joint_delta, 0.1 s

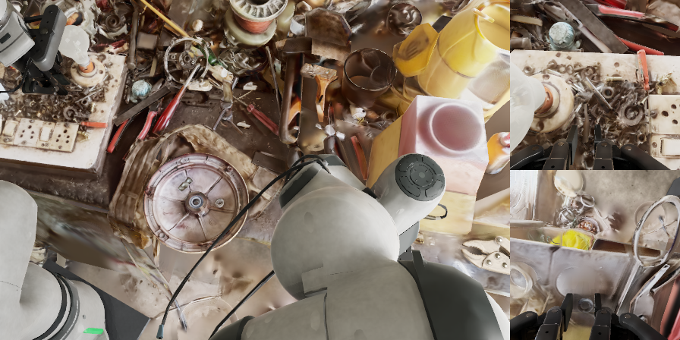R joints 79 30 -44 -142 63 159 137, 416 -109 14, 8 3 -100, -38 93 0, 28. L joints -68 -37 115 -138 33 143 88, 380 577 70, 10 -25 -96, -93 -38 0, 22. Camera 46 -60 1013, 35 19 -92, 48 -88 0

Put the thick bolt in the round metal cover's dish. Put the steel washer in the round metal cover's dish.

R500500500500500500500499 L501497500501498498502492
